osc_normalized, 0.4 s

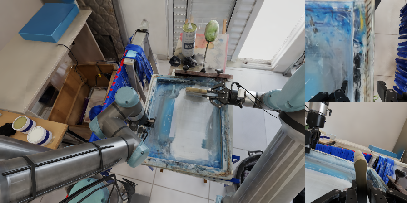R 557 -38 76, 8 99 -13, 94 -3 34, 22. L 340 236 29, 7 1 -100, -8 100 0, 57. Camera 58 16 775, 49 24 -84, 25 -96 -13

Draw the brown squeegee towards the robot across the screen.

[-0.108, -0.002, -0.002, 0.000, 0.000, 0.000, 1.00, 0.000, 0.000, 0.000, 0.000, 0.000, 0.000, -0.29]
